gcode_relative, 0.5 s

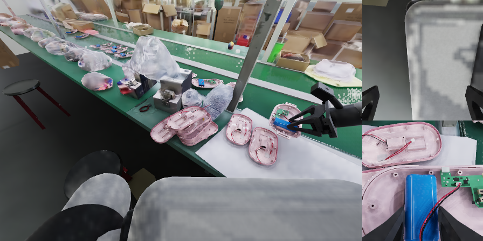R 354 -310 95, 41 56 -72, 80 -60 -1, 33. L 146 200 -449, 5 2 -100, -2 -100 -2, 89. Base. Camera 61 62 413, 69 1 -72, 1 -100 0

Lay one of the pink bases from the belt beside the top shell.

T1 G91 G1 X-121.0 Y2.5 Z-17.4 A-0.2 B-0.4 C0.1 S22.3
